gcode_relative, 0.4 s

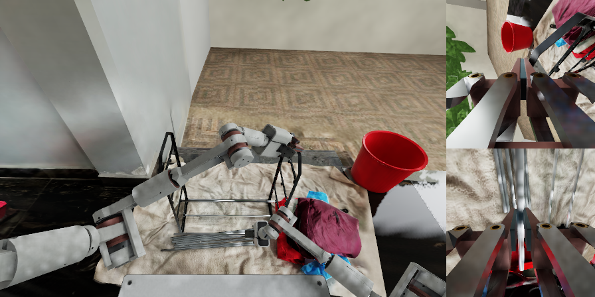R 497 -132 135, 37 2 -93, 93 -1 37, 8. L 604 -242 560, 39 -73 -55, -26 49 -83, 0. Base. Camera 113 1 1051, 71 0 -71, 0 -100 0

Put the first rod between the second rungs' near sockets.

T1 G91 G1 X9.6 Y10.5 Z17.0 A-0.1 B-1.4 C1.1 S0.0
T2 G91 G1 X0.0 Y-0.7 Z0.0
